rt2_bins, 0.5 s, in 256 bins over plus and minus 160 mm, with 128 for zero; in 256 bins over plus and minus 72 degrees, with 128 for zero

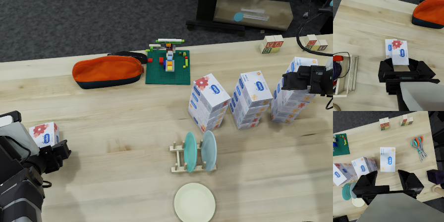R 365 -324 203, 48 -10 -87, -21 -98 0, 90. L 325 398 65, 67 8 -74, 18 -98 6, 59. Camera 19 90 768, 49 -5 -87, -11 -99 0

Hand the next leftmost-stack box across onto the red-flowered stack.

0 101 163 163 128 126 140 27 119 58 173 127 131 86 140
